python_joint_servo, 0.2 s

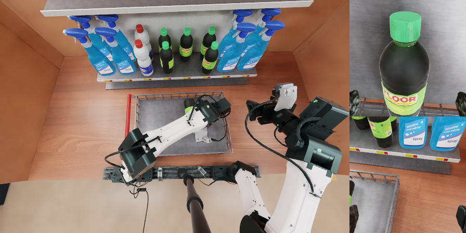R joints -25 52 63 -51 -27 -21, 269 -291 313, 81 12 -58, 15 -99 0, 93. L joints -59 114 98 -68 -15 113, 249 -69 133, 24 6 -97, -17 98 1, 87. Camera 64 27 792, 30 1 -95, -2 -100 -1
right.servo_j([-0.431, 0.913, 1.097, -0.886, -0.471, -0.362])
right.gripper.move(0.093)
left.servo_j([-1.023, 1.997, 1.703, -1.190, -0.255, 1.967])
left.gripper.move(0.087)

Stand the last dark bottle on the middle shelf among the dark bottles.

left.servo_j([-1.013, 2.011, 1.683, -1.154, -0.256, 1.978])
